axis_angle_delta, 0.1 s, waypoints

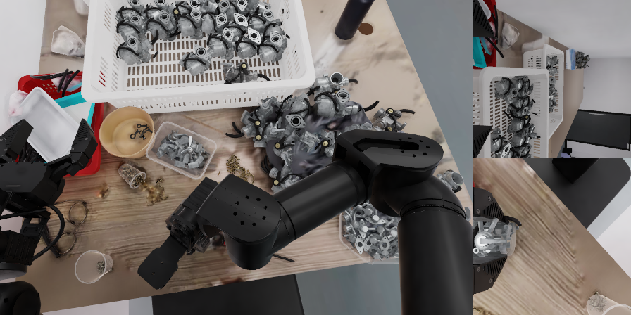R 219 40 57, -15 22 -97, 72 70 5, 44. L 478 228 251, 95 -16 -27, -16 -99 1, 108. Camera 198 -71 728, 28 -5 -96, -17 -99 0

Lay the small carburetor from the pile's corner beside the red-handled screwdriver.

right position: -0.3 0.3 -1.8; rotation: 0.20 0.51 0.84 0.3; gripper: 0.0
